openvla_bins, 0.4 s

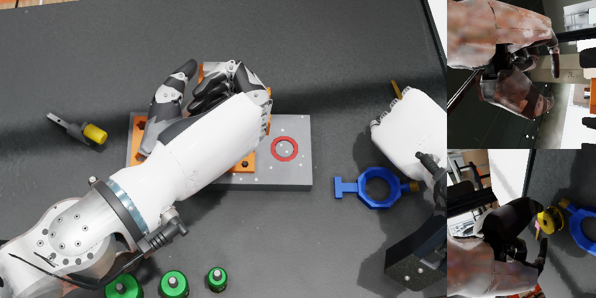R 234 -6 806, 34 0 94, -73 -63 26, 49, tips 11 73 185, 0 137 184, -11 82 116, -28 85 117, -46 87 119. L -7 -75 593, 2 -83 56, -100 -2 0, 35, tips 6 -77 185, -4 -129 181, -16 -83 118, -33 -83 117, -51 -87 118. Camera 769, 0 -39 -92

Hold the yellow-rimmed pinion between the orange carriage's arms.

129 130 135 128 128 128 147 128 128 128 128 128 128 128 128 128 128 128 128 128 128 128 128 128 128 128 128 128 108 128 128 128 128 128 128 128 128 128 128 128 128 128 128 128
